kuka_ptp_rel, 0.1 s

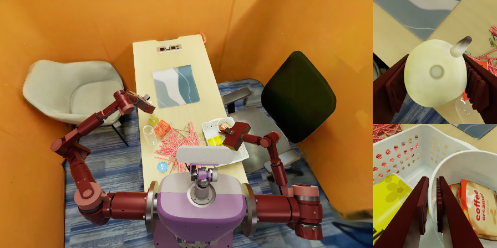R joints 125 -84 72 110 -144 77 -32, 463 -153 97, 48 61 -63, 83 -54 12, 7. L joints 1 51 -27 -101 -68 80 -20, 585 279 191, 39 -29 -88, -60 -80 -1, 42. Camera -91 45 1225, 47 1 -88, 2 -100 0

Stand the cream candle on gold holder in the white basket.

R: PTP_REL {A1 0.14, A2 0.46, A3 -0.36, A4 0.02, A5 0.24, A6 -0.26, A7 0.44}
R: GRIP(0.0)
L: GRIP(0.0)
